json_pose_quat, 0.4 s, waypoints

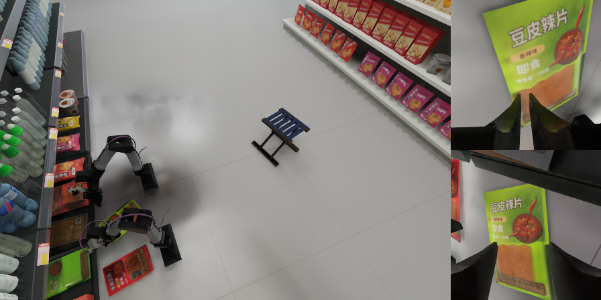R 313 -146 59, 45 58 -68, 17 -80 -57, 58. L 254 62 15, 28 -37 -89, 18 -89 43, 9. Camera -166 713 1386, -25 -54 -80, -91 42 0
{"right": {"position": [0.313, -0.146, 0.059], "rotation": [0.313, -0.916, -0.010, -0.249], "gripper": 0.058}, "left": {"position": [0.254, 0.062, 0.015], "rotation": [0.206, 0.964, 0.120, 0.120], "gripper": 0.009}}

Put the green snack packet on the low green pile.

{"right": {"position": [0.259, -0.149, 0.023], "rotation": [0.372, -0.915, -0.066, -0.141], "gripper": 0.062}, "left": {"position": [0.197, 0.065, -0.014], "rotation": [0.097, 0.972, 0.166, 0.137], "gripper": 0.004}}
